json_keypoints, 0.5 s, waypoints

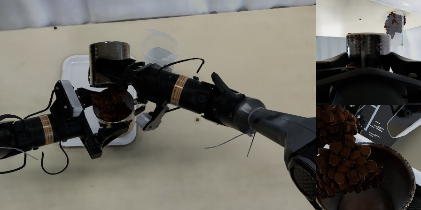R 414 51 233, 48 87 -7, -41 30 86, 79. L 366 56 142, 34 -88 -32, 93 36 -1, 79. Camera 6 -8 836, 47 -4 -88, -9 -100 -1
{"right": {"points": [356.4, -53.8, 242.0, 434.8, 36.1, 190.8, 394.2, 65.6, 276.2]}, "left": {"points": [325.3, 162.0, 180.8, 411.9, 73.7, 141.2, 319.3, 38.0, 142.6]}}

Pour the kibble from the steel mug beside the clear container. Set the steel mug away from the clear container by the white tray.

{"right": {"points": [341.5, -54.6, 233.3, 414.7, 43.3, 216.5, 380.7, 59.3, 260.2]}, "left": {"points": [323.5, 161.9, 179.1, 392.2, 66.6, 140.9, 337.7, 45.0, 141.8]}}
